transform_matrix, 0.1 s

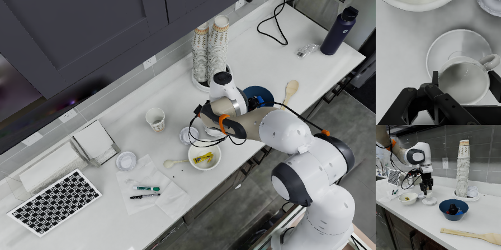R 596 -111 90, -1 1 -100, 99 16 -1, 65. Camera 202 323 1241, 36 -25 -90, -63 -77 -5
matrix: -0.157 0.988 -0.008 0.596 0.987 0.157 0.014 -0.111 0.015 -0.006 -1.000 0.090; gripper: 0.065

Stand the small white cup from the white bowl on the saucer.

matrix: -0.042 0.999 0.006 0.603 0.999 0.042 0.003 -0.114 0.003 0.006 -1.000 0.069; gripper: 0.024
